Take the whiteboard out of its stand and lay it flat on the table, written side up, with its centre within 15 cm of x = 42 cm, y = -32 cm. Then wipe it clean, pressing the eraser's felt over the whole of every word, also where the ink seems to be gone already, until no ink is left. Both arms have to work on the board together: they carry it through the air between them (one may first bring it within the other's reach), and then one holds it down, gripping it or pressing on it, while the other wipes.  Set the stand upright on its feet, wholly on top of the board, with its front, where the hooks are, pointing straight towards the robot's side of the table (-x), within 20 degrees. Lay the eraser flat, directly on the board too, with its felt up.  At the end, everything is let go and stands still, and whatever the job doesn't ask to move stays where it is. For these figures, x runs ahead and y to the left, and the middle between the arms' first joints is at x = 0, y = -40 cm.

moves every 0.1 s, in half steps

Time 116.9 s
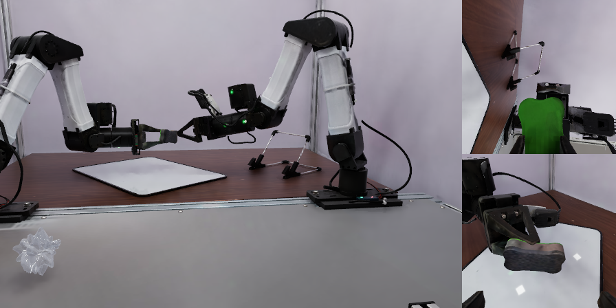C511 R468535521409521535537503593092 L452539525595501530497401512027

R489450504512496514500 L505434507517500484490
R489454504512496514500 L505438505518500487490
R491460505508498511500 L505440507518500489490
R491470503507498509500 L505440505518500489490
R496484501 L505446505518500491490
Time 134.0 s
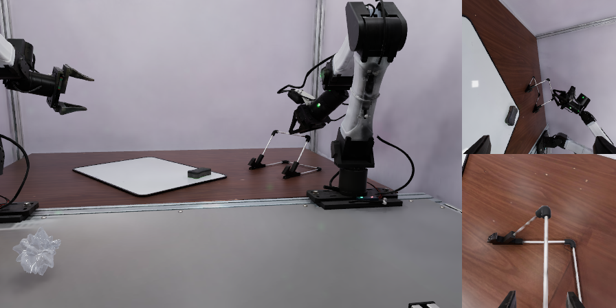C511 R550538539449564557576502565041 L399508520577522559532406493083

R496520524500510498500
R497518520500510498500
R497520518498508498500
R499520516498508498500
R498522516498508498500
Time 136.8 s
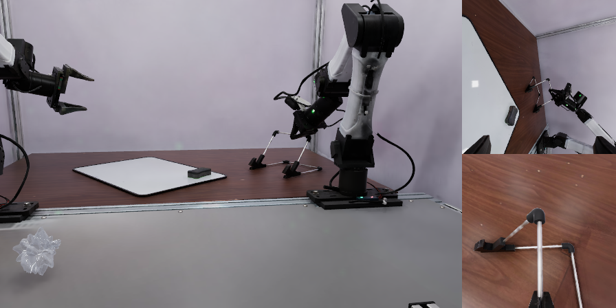C511 R548542543453566559579502561003 L399508520577522559532406493083

R486384500502492500498
R460370498506482501498
R438372492506472501498
R416412481502466500498
R407446475498464502498
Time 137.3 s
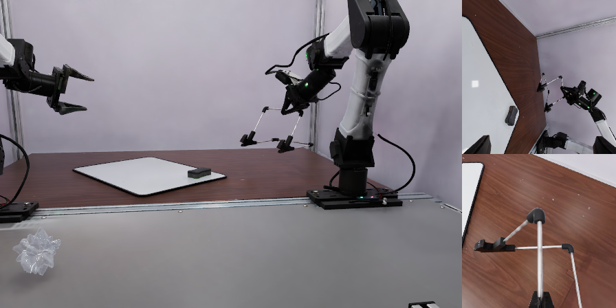C511 R539523544446564555571499571003 L399508520577522559532406493083

R408470479496466501498
R409480484498468502498
R408474492502470502498
R404466495505470505498
R429464501507478505498
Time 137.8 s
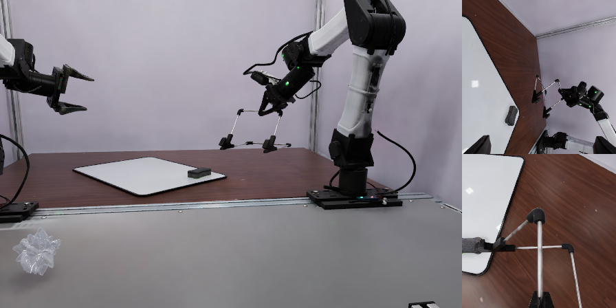C511 R523524540438568540556503583003 L399508520577522559532406493083

R431466503509480506498
R424464504509478506498
R406460503511474508498
R424460508511478508498
R426460509511480508498
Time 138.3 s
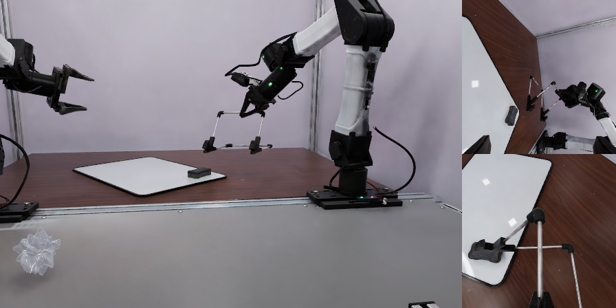C511 R508525537433569529543504590003 L399508520577522559532406493083

R422458508511478510498
R402458505511472510498
R420460504511476510498
R421460502511476510498
R419458501510476512498
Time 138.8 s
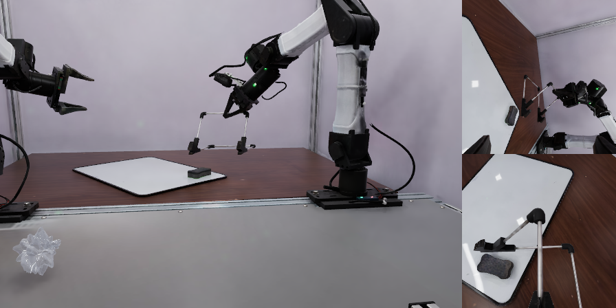C511 R494526537430569520531504595003 L399508520578522559532406493083

R401456501510470512498
R419460497508474511498
R422464496507474509498
R422464496507474509498
R404460495507470509498
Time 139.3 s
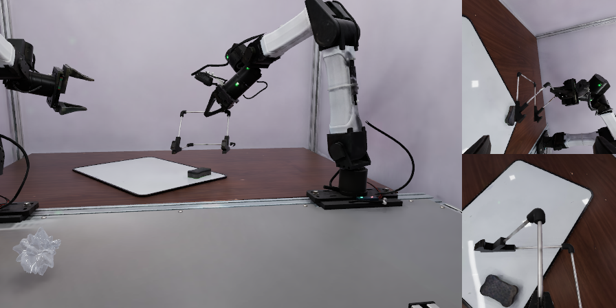C511 R479525537427568512517502598004 L399508520578522559532406493083

R423466490505474509498
R426470484501472506498
R428472485501472506498
R411468488501468506498
R429472485501474508498
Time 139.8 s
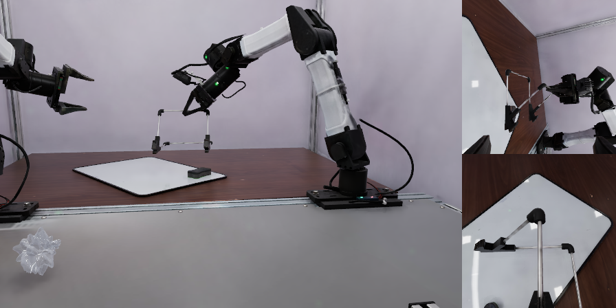C511 R463524537425567501502501600004 L399508520578522559532406493083

R432478479499474506498
R432480479499474506497
R420476483499472506498
R416494481499474506498
R425514476497478504497
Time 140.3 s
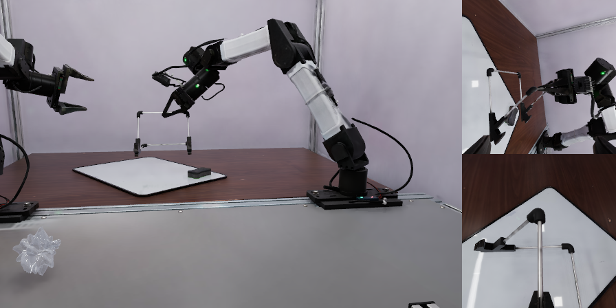C511 R448527535426566491489501599004 L399508520578522559532406493083

R451512478497484504497
R458516483497490506498
R461510488499494508498
R460500494500494510497
R460502496502496511497
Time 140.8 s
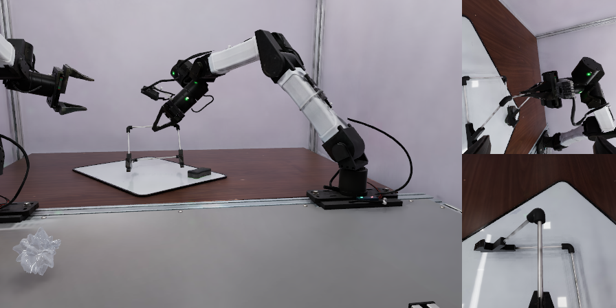C511 R441537532428568486484503599004 L399508520578522559532406493083

R464498498502498511498
R469490503502498512497
R475480506502500512497
R481484507502500511497
R485486504501500508497
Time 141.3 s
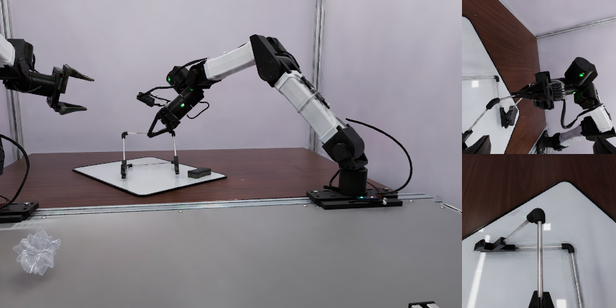C511 R438540532427567486483502599004 L399508520578522559532406493083

R488490502501500508497
R489492502501500508497
R490500500499500506497
R492504499
R492500499
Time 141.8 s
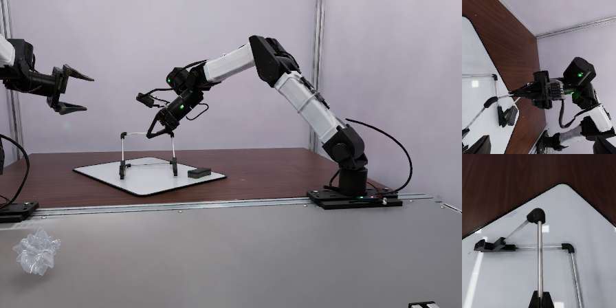C511 R437541533426566487483501599004 L399508520578522559532406493083

R494500497
R496498497
R497498495
R497498495
R499498496
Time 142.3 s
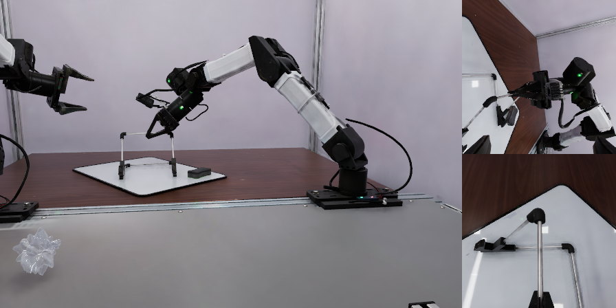C511 R437541533426566487483500599004 L399508520578522559532406493083

R499498496
R499496496
R499496496
R499496496
R499496496
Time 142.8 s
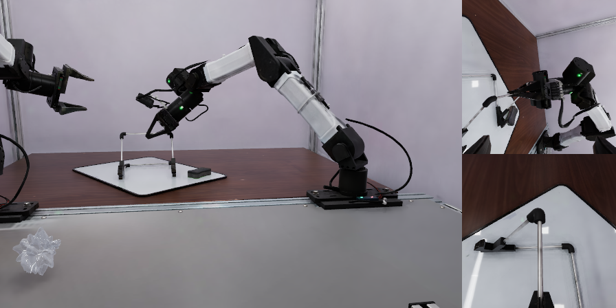C511 R437541533425565487484501599004 L399508520578522559532406493083

R501496496
R500498498
hold
hold
hold
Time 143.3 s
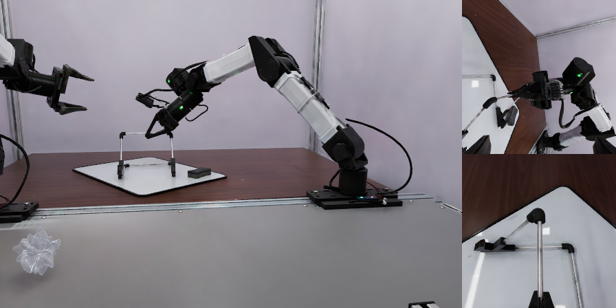C511 R437541532425565486483502599004 L399508520578522559532406493083

hold
R500498500500500500515
R500498500500500500515
R500498500502500500513
hold
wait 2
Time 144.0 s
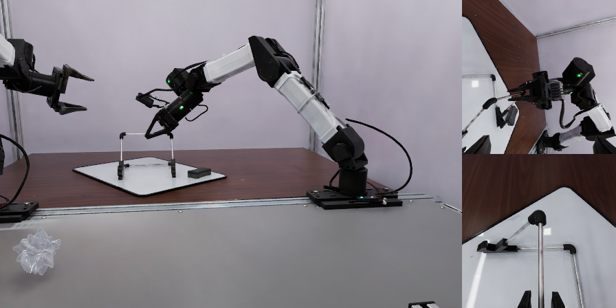C511 R437541532425565485483502598017 L399508520578522559532406493083

R501500504502502500517
R501498504502502500517
R507492505502502500524
R513486506502502500514
R535466508502502500518
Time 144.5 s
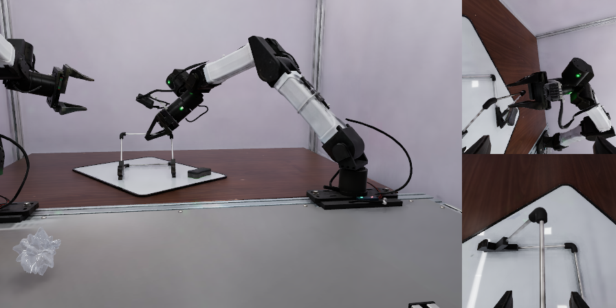C511 R437542532425565485483503598046 L399508520578522559532406493083

R553442512502502500510
R573422512504500503515
R587406514505500505510
R586416509505498505506
R587430502503496505509
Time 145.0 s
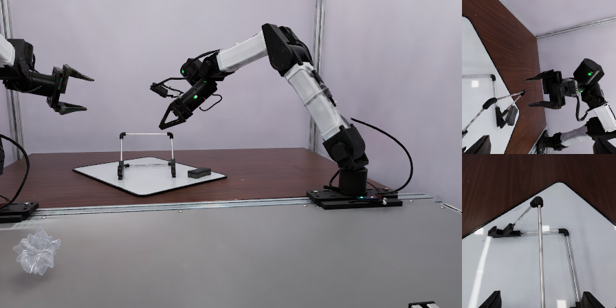C511 R449532534425565488485502599066 L399508520578522559532406493083

R586446493502494502509
R593458488500494500506
R597454489500494502510
R591450490502494502509
R578452490501494504506
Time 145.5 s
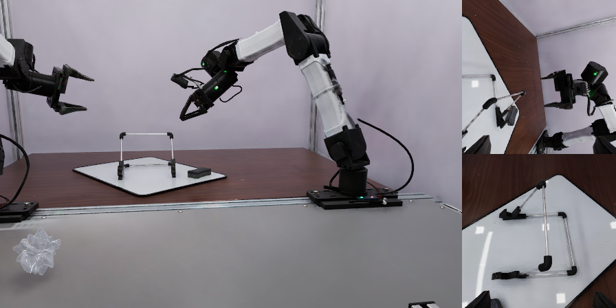C511 R463527534426566488486502599082 L399508520578522559532406493083

R565460488502494502500
R547474485500494502500
R543480486498494502500
R539482486498494502500
R538480488
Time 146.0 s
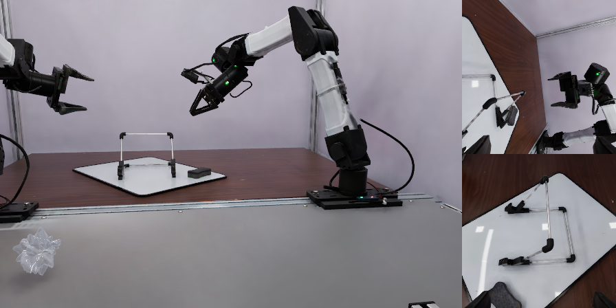C511 R471523534425565487485502599082 L399508520578522559532406493083

R536476489
R534474489
R532476489
R532480487
R530482489
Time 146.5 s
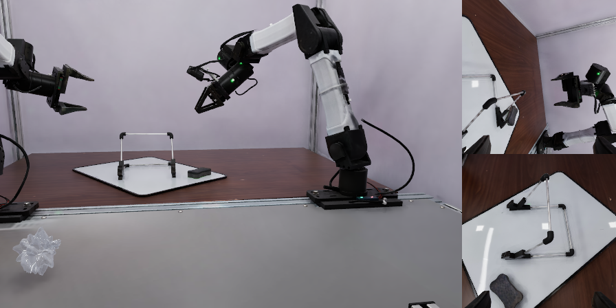C511 R475521534425565487485501599082 L399508520578522559532406493083

R524482488
R518482489
R516484488
R514486490
R514484490
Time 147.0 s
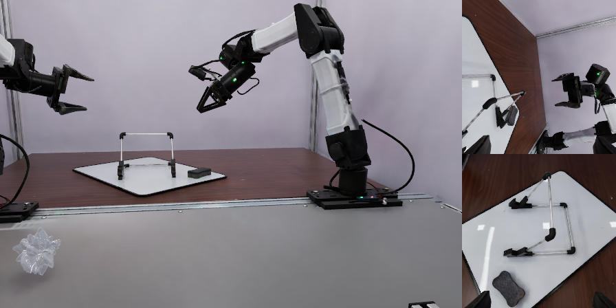C511 R476521533425565487484502599082 L399508520578522559532406493083

R511486492
R507490493
R503498496
R500504498
R500506500
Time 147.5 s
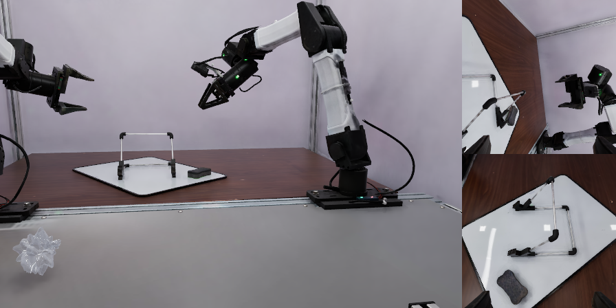C511 R478518532425564486482502598082 L399508520578522559532406493083

R500506502
R500506502
R500504502
R500504502
hold
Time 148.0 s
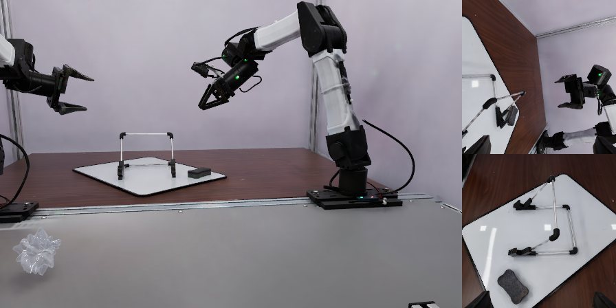C511 R478519532425564485482502598082 L399508520578522559532406493083

hold
hold
hold
hold
hold
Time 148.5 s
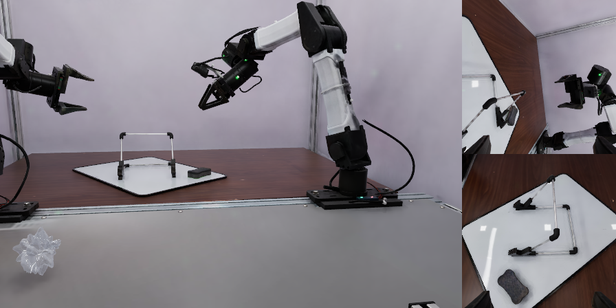C511 R478519532425564485482502598082 L399508520578522559532406493083

hold
hold
hold
hold
hold
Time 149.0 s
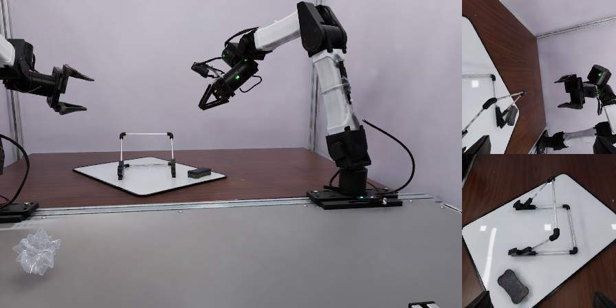C511 R478519532425564485482502598082 L399508520578522559532406493083

done
